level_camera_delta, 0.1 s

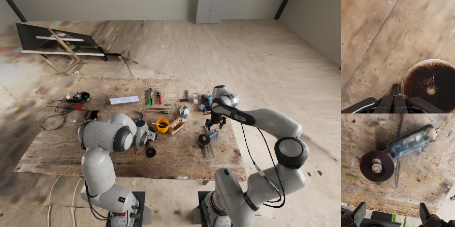R 331 925 578, 6 94 -34, 99 0 17, 89. L -217 1140 547, 0 100 -1, 55 -1 -84, 0. Camera 1149, -1 78 63, 100 1 0

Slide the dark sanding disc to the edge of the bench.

R500500500500500500499 L514495472500498501501
